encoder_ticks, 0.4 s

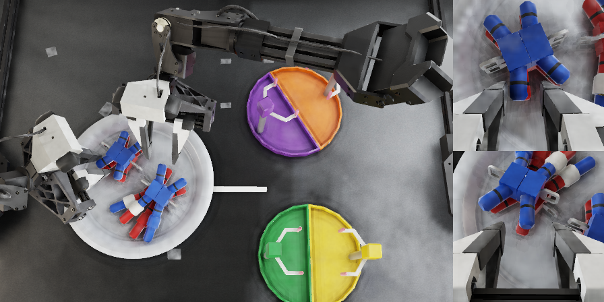R joints -20 55 -43 -137 -87 75, 48 104 68, -68 13 -72, 19 98 -1, 37. L joints -15 -7 74 101 29 -142, 40 210 37, 35 -55 -76, -84 -54 0, 26. Camera -160 2 802, 28 0 -96, 0 -100 0
1820,2673,1562,490,1059,2905,37,1880,1969,2888,3197,2378,431,26

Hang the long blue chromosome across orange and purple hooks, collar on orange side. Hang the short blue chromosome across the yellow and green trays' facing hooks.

1820,2673,1562,490,1059,2905,38,1892,1968,2890,3207,2374,429,23
